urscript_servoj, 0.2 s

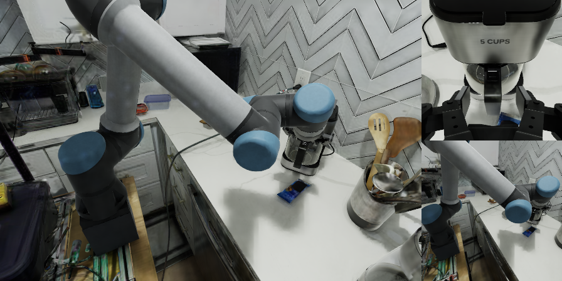R joints -225 -71 107 -138 -47 -73, 632 -208 199, 59 37 -71, 53 -85 0, 50. Camera 98 -566 570, 39 73 -56, 89 -46 1
servoj([-3.9329, -1.2359, 1.8617, -2.4077, -0.8140, -1.2668])
rq_move(105)

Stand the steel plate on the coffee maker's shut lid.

servoj([-3.9516, -1.2667, 1.8643, -2.3633, -0.8099, -1.2904])
rq_move(106)
